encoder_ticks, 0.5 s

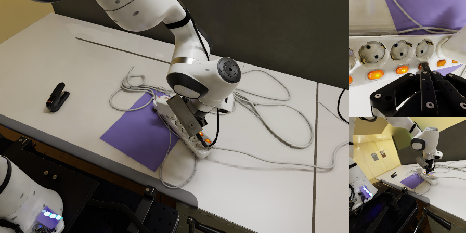R joints -18 37 -15 -118 56 138 -49, 493 -254 56, 22 36 -91, 47 78 42, 0. Camera -36 -423 729, 59 25 -77, 39 -92 0
1840,2464,1876,704,2691,3617,1496,0

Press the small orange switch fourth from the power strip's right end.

1840,2406,1854,683,2646,3586,1523,40
